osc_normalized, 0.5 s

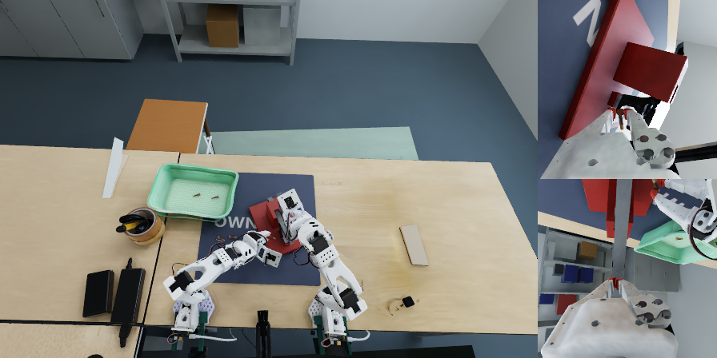R 203 -51 190, 71 42 -56, -52 85 -3, 0. L 190 -14 70, 56 -63 -53, 52 -23 82, 10. Camera -103 -3 871, 52 -1 -85, 2 -100 2

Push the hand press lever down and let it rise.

[0.003, -0.001, -0.014, 0.031, -0.047, 0.010, 1.00, 0.178, 0.316, 0.133, 0.122, 0.122, 0.325, 1.00]
